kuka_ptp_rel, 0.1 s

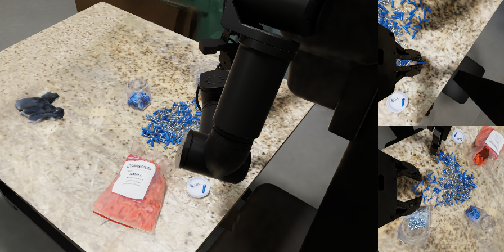R joints -46 -42 78 -111 -74 65 -25, 301 -98 81, 13 21 -97, 84 -54 0, 56. L joints -5 30 -57 -105 -65 2 -79, 175 49 16, -12 -9 -99, -57 82 0, 6. Camera -206 730 898, 43 -56 -71, -79 -61 0

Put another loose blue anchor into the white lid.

R: GRIP(56.5)
L: PTP_REL {A1 0.24, A2 0.68, A3 0.34, A4 -1.73, A5 0.19, A6 0.24, A7 -1.01}
L: GRIP(1.6)
